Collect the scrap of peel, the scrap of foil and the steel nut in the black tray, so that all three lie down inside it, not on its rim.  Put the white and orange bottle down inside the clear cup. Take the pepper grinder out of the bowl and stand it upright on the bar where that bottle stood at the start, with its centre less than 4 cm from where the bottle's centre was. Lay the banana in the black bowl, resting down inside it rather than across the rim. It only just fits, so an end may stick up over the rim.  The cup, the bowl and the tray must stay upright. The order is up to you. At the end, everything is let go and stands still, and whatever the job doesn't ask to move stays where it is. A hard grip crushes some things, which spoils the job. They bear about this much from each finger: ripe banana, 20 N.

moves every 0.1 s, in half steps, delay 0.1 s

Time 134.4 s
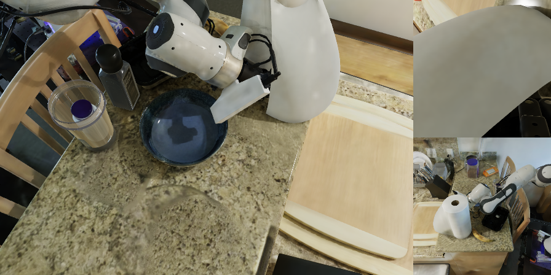C564 R544661351577564503436577495000e394586386

R497498503
R495506504
R495508504
R495508504
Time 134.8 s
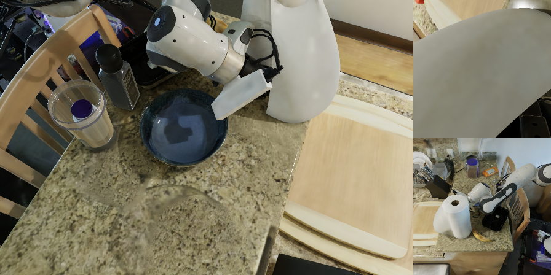C564 R544660350576565501435576493000e395584388

R497504503
hold
hold
hold
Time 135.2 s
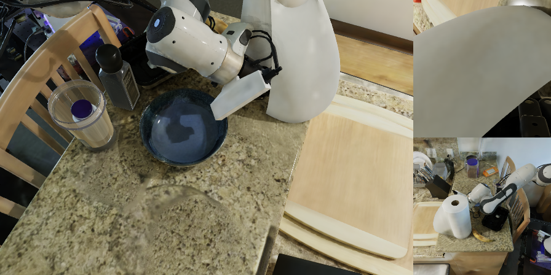C564 R544661351576565501435576493000e395584388

hold
hold
R503496503
R503496503
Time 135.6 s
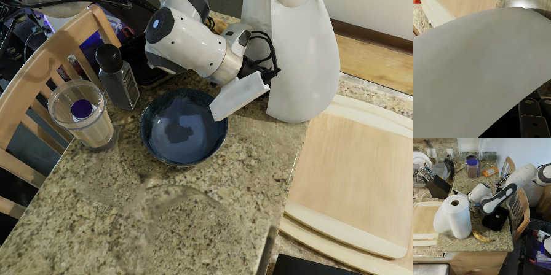C564 R543661350576565501435576494000e395584388

R503496503
R503498503
hold
hold
